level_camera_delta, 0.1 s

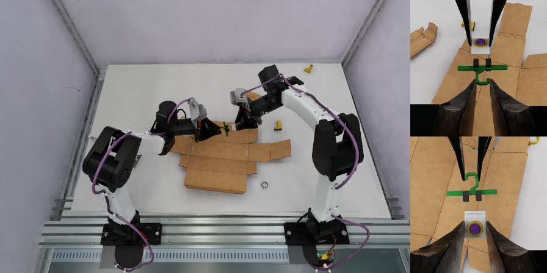R 85 819 518, -82 57 -10, -13 -1 99, 25. L 14 827 504, 98 11 15, 15 -1 -99, 16. Camera 946, -3 87 50, 100 4 0

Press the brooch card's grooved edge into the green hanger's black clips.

R497502498499498501475 L500501501499500500484
